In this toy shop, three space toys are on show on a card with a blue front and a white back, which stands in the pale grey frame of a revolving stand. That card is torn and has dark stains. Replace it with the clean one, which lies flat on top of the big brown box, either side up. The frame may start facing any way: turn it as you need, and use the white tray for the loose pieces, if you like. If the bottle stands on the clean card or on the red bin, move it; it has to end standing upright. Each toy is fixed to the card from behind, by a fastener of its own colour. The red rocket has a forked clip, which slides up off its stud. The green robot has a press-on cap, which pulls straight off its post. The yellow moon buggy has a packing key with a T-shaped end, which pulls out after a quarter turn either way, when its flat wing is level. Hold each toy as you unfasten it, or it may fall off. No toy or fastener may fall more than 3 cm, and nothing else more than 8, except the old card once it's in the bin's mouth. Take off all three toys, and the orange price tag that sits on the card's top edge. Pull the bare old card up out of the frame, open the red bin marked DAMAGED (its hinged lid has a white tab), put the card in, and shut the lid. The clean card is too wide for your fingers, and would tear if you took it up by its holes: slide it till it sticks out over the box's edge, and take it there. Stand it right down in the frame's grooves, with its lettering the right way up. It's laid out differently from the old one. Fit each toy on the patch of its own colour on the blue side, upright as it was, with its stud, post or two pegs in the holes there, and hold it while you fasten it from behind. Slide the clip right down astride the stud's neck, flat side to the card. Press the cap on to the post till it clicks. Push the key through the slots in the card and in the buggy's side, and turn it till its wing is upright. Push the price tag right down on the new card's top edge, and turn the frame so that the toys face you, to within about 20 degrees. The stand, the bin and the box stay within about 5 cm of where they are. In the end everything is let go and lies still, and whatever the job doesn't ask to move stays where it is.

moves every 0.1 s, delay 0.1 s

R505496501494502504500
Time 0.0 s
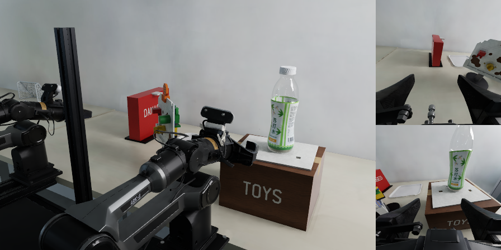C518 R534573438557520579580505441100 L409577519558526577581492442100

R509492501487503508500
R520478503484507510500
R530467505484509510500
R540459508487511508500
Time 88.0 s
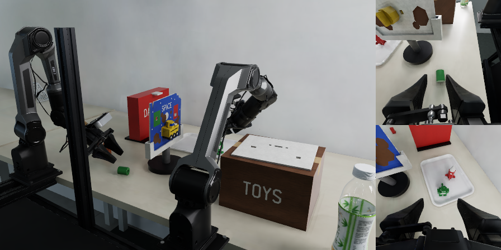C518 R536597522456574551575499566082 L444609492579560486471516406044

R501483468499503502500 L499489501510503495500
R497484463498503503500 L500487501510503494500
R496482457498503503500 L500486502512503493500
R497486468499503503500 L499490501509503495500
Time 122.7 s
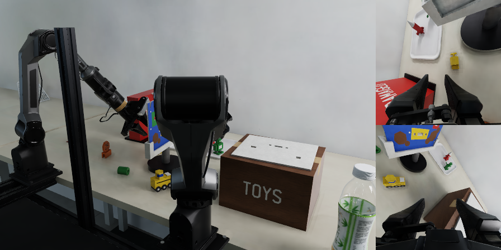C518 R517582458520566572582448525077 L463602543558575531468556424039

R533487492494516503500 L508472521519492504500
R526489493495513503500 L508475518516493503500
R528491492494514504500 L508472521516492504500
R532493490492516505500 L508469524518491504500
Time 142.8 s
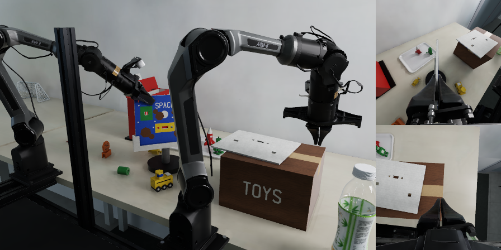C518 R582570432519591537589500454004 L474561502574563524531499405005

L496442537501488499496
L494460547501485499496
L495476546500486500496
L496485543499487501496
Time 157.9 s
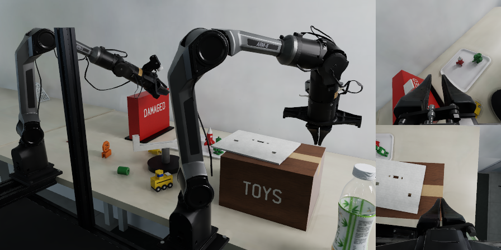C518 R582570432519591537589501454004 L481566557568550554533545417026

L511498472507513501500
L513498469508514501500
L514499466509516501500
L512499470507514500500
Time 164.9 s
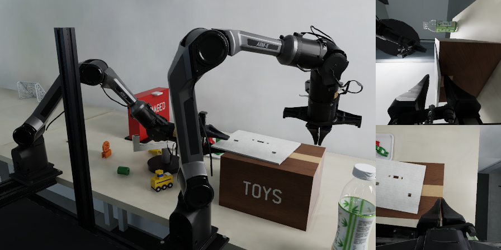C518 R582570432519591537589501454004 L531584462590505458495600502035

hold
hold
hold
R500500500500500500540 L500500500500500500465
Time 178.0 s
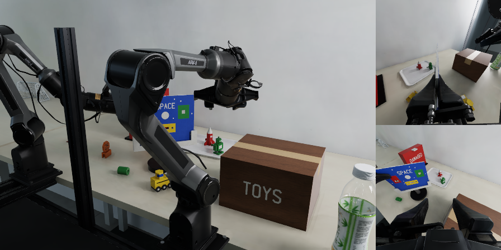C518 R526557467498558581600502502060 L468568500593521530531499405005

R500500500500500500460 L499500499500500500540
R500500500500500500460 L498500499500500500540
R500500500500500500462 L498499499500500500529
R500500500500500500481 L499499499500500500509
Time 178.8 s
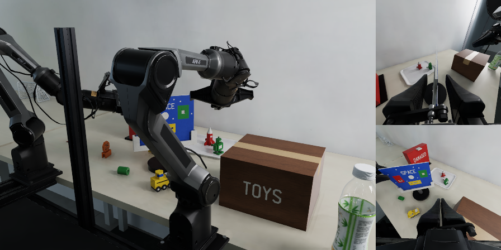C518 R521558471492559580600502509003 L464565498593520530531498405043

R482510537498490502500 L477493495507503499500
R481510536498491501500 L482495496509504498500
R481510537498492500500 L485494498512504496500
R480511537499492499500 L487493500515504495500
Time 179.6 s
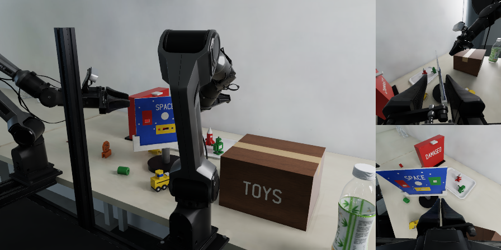C518 R507567493475564573595505529003 L455560498596509528525520405043

R486503540503499498500 L492489515515501495500
R488501540503500498500 L493490521517500497500
R492498537503494498500 L496498527514500502500
R494498533501487499500 L500506530511501506500
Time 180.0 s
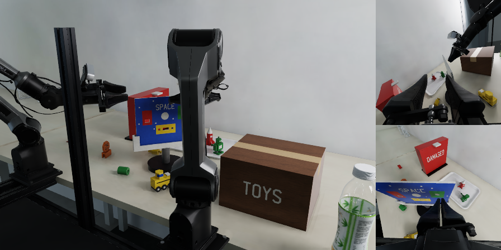C518 R501569506473563573594502533003 L452557506595500530528536411043

R493498526501483500500 L504514531505504508500
R491498520500482500500 L507518530501506509500
R490498516500484501500 L507518524498507508500
R488499515500484501500 L508523521494508508500
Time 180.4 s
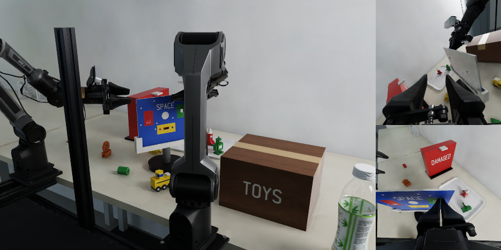C518 R500569514463562569588500547003 L453563518595510530522545413043

R487498514500483501500 L509527520491509507500
R486499513500484501500 L509528518490510507500
R486498514500483500500 L508531515489510506500
R484498514500482500500 L508533514488511506500
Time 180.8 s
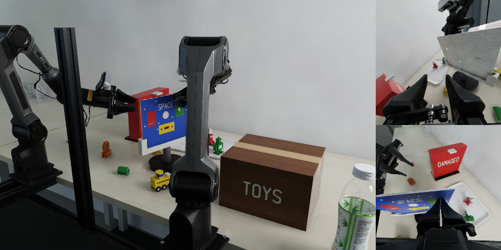C518 R497569519452562562580501561003 L455573526595523520510539408043

R485499513500483500500 L508532511488510505500
R489499507499489500500 L508533509488510504500
R492500502499493500500 L508535508488510504500
R494500500499496500500 L508535508488510504500
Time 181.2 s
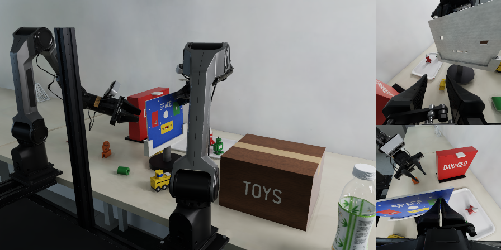C518 R494569523444562555570500571003 L458586531594533506497527404043

R495500499 L507536506488510503500
R495500499 L507537505488510502500
R495500499 L507536503488510502500
R495500499 L505525501491507501500
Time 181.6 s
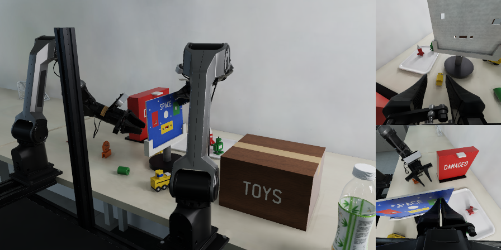C518 R494569523443562554570500572003 L460600534592538492485515402043

R496500499 L504520499492506500500
R496500499 L503517498493505500500
R497500499 L503516498494504499500
R497500499 L503514498495503499500
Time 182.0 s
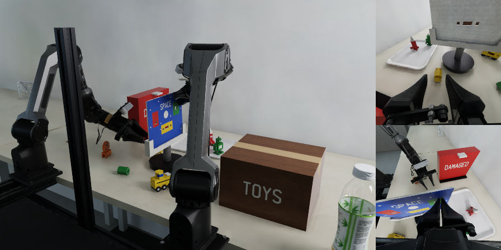C518 R493568523443562554569500573003 L461608535590540483479507402043

R498500499 L502510498495503499500
L502507498496503499500
L502505497496503499500
L502505497496502499500
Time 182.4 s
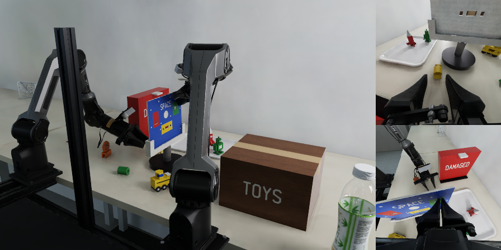C518 R493568523442562553568501573003 L462613535589541480476503403043

L502505497496502499500
L502505497496502498500
L502502497497502498500
L501499496498501498500
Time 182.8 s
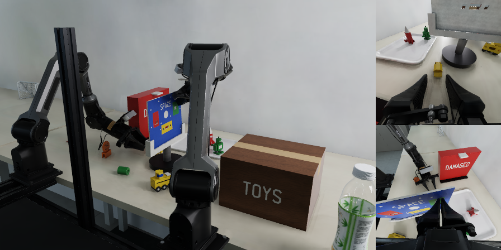C518 R493568523442562553568501573003 L462616535588541477475501403043

L501497496
L501496496
L501496496
L501496496
L501497497
L500498498
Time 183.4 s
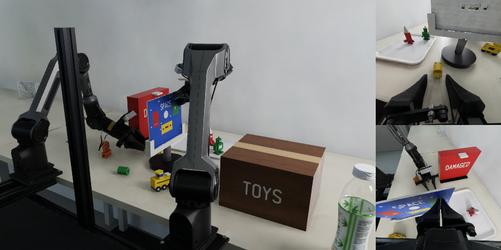C518 R493568523442562553568501573003 L462616535589540477474501403043

L500499498
hold
hold
hold
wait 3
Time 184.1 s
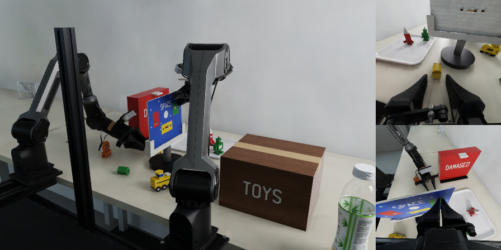C518 R493568523442562553568501573003 L462616535589539476474500403043

hold
R511497493500500500540 L496486497502499499500
R522493485500501500540 L493471494504499498500
R529490480500501500540 L492462492506499497500
R527494471498504498540 L494472497505499498500
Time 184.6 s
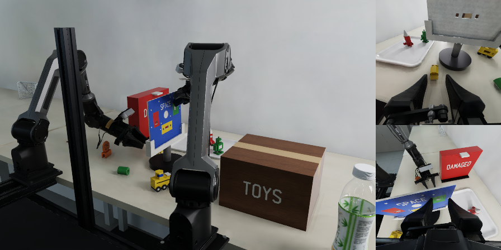C518 R494568520441562552567502574044 L461611533589539477475502403043

R522500464496508497532 L497485499503500499500
R516505458494509495515 L498494500
R513505470496508496500 L499497500
R514506472497510495500 L502510503498501501500
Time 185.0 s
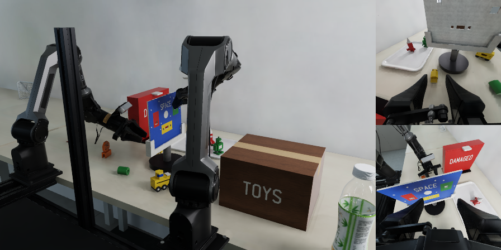C518 R497567508443566550569506572082 L460606532590538479476505403043

R515509468497511493500 L505523506496501502500
R516511463496513492500 L508533509495502502500
R516508473498511493500 L507527508496502502500
R514510473499511492500 L505515505
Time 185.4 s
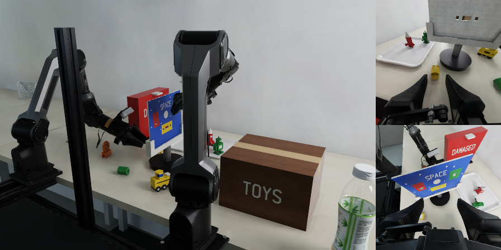C518 R497569496450571549574506567082 L461613534589539477475500403043

R513512470499511491500 L503505502
R512515464498511490500 L503502501
R511511474499509492500 L503501500
R509513474501508490500 L503501500
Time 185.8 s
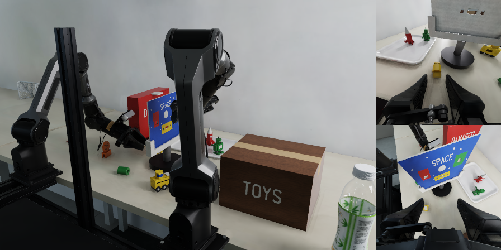C518 R498572485460576551580502560082 L461615535589539477475499403043

R508515472502508488500 L502501500
R507519467502508486500 L502501500
R508514476502507489500
R507517479504505488500
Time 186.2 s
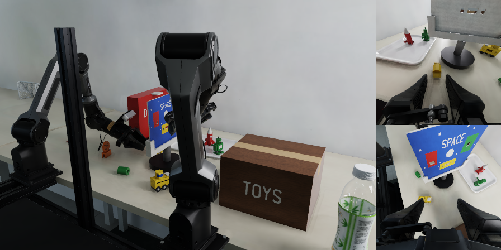C518 R497577474470581551582494557082 L462615535589539476474499403043

R504520478506503486500
R502525474507502484500
R505517483506502488500
R502518488508499489500
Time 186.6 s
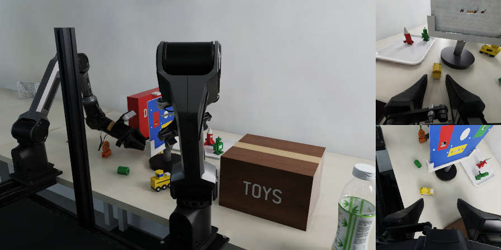C518 R496585464481583553580482557082 L462616535589539476474499403043

R498522490511496488500
R496523491511495488500
R493526496511493491500
R490526501511491494500
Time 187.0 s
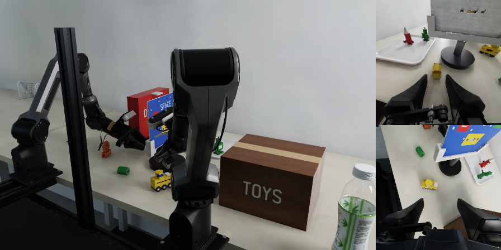C518 R494594458488582556574469560082 L462616535589539476474499403043

R489523504510491496500
R489521507508494501500
R489518509506496505500
R490516509504498507500
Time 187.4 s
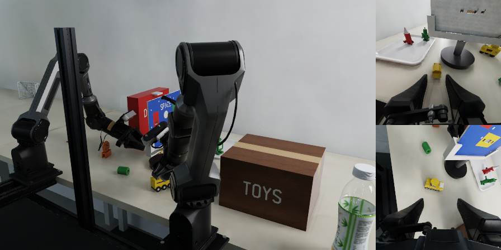C518 R490602457486578561567462564082 L462616535589539476474499403043

R491512508503498507500
R492509507502499510500
R493507506501501512500
R493506505500502514500
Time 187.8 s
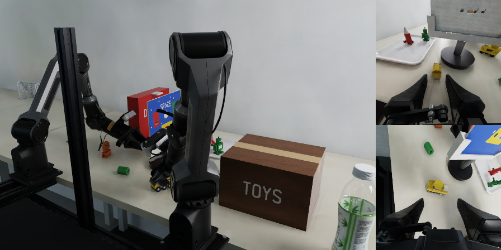C518 R488608459480577561568467565082 L462616535589539476474499403043

R493506504500502513500
R495503503500501510500
R495503502499503514500
R495503502498505519500
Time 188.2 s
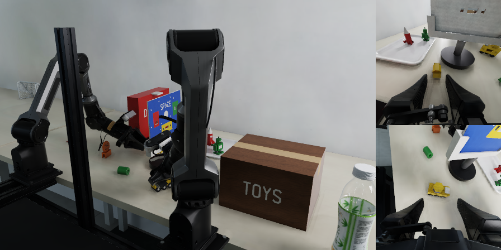C518 R487610461473575560574476563082 L462616535589539476474499403043

R493502502496506523500
R493500501496507525500
R494499499497504518500
R494497499500502511500
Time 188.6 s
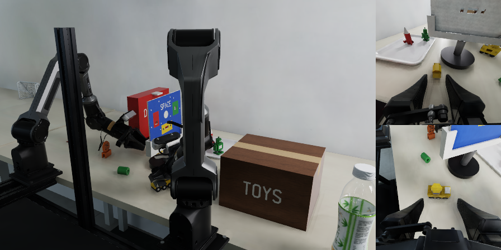C518 R486611462464572559581493558082 L462616535589539476474499403043

R495497499501500506500
R497497499501500504500
R498497499501500504500
R498497499501500503500
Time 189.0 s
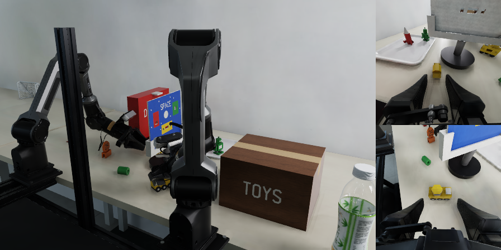C518 R486611462460570559583499556082 L462616535589539476474499403043

R497498499
R498499499
hold
hold
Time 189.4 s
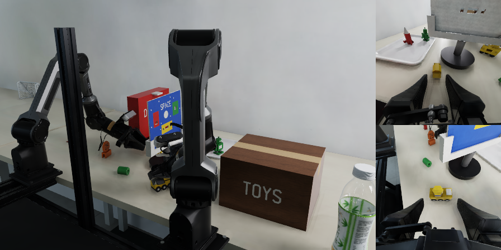C518 R485610462459569560582500557082 L462616535589539476474499403043

hold
hold
R497505505501500501500 L507504498
R494509510 L513507496
R493508512 L514507496501500500500
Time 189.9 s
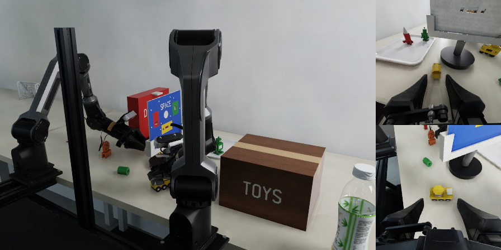C518 R484611462458569559583502556082 L463616534589539475473499404043

R494506513 L513506498
R495504515503501499500 L511506500
R496503514503501499500 L510506501
R496502514503500499500 L509506501
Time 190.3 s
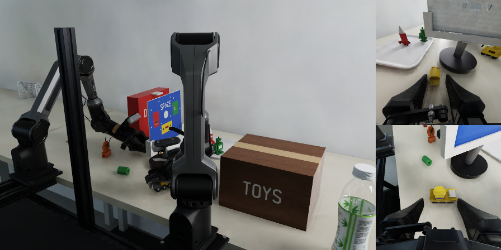C518 R482615464458569559583503556082 L467618532589538474473498404043

R497502513503500499500 L508506502
R496502513503500500500 L508506502
R496502512 L508506502
R497500511 L505505502
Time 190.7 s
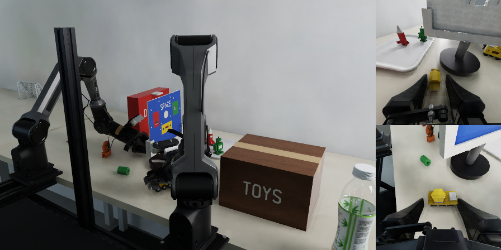C518 R481617466458569559583503555082 L470619531589538474473498404043

R498499509503499499500 L502504503
R499498508 L500503503
R499497507 L500503504
R499497507 L500503504
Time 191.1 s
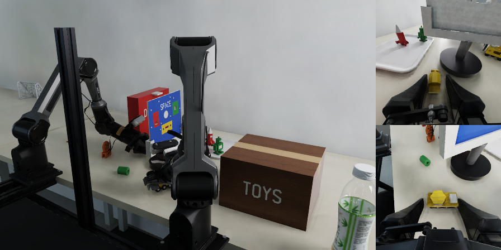C518 R481617466458569559583503556082 L471619531589538474473498404043

R499497506 L500503503
R500498505 L500502503
R500499503
hold
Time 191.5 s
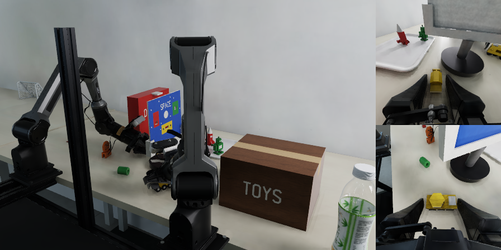C518 R481617468458568560583501556082 L471620532589539475474499404043

hold
hold
hold
R500500500500500500460 L500500500500500500460
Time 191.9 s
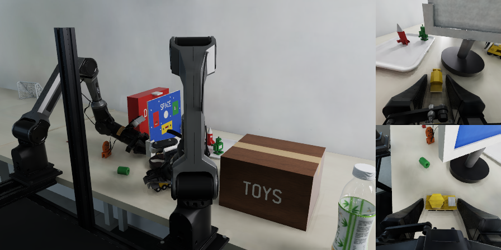C518 R481617468458568560583501556082 L471620532589539476474499404043

R500500500500500500460 L500500500500500500460
R500500500500500500460 L500500500500500500472
R500500500500500500460 L500500499500500500477
R500500500500500500460 L500500500500500500477
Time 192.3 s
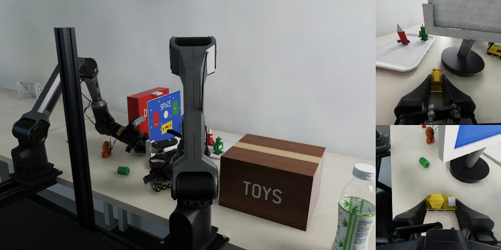C518 R481617468458568560583501556062 L471620532589539476474499403025

R500500500500500500460 L500500499500500500477
R500486500501500498490 L499480494499502500490
R500472500502499496490 L499460488499503500490
R502473500503498491490 L499455476498506500490
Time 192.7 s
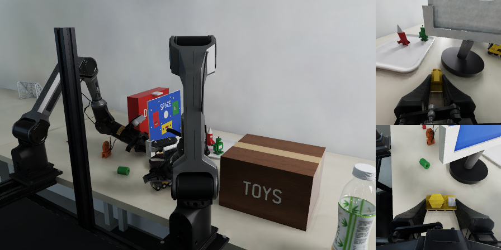C518 R481614469459567561583499556062 L471618532589539475473500404025

R503483499504496488490 L498461465497508501490
R504490499505495485490 L497470459496509501490
R505491502505496484490 L497469460497510501490
R507490505505497484490 L497465465498510500490
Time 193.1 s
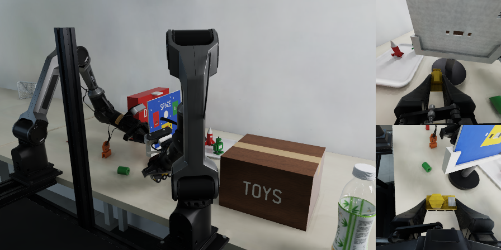C518 R480608468464569563578486561062 L472605523586539468466499406025

R508490506505497484490 L498462468499510499490
R511487509503498482490 L504460475499510499490
R514485513502498480490 L511459480499510499490
R512488510500499484490 L511469488499507500490
